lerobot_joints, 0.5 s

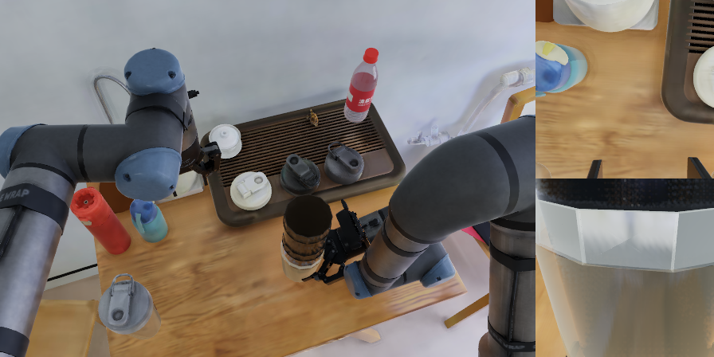R joints -90 -127 -142 0 160 -89, 366 -182 27, 1 94 -34, 100 -1 0, 78. L joints -107 -101 -87 -82 90 -21, 508 2 263, 0 0 -100, 7 -100 0, 59. Camera 70 -12 1007, 47 -16 -87, -32 -95 0
{"right_j1.pos": -90.1, "right_j2.pos": -127.1, "right_j3.pos": -141.6, "right_j4.pos": -0.4, "right_j5.pos": 160.0, "right_j6.pos": -89.4, "right_grip.pos": 89, "left_j1.pos": -107.1, "left_j2.pos": -101.4, "left_j3.pos": -86.6, "left_j4.pos": -81.9, "left_j5.pos": 90.0, "left_j6.pos": -21.5, "left_grip.pos": 67}

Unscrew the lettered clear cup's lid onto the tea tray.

{"right_j1.pos": -90.1, "right_j2.pos": -127.1, "right_j3.pos": -141.6, "right_j4.pos": -0.4, "right_j5.pos": 160.0, "right_j6.pos": -89.4, "right_grip.pos": 43, "left_j1.pos": -92.6, "left_j2.pos": -76.2, "left_j3.pos": -110.2, "left_j4.pos": -83.6, "left_j5.pos": 90.0, "left_j6.pos": 7.8, "left_grip.pos": 67}
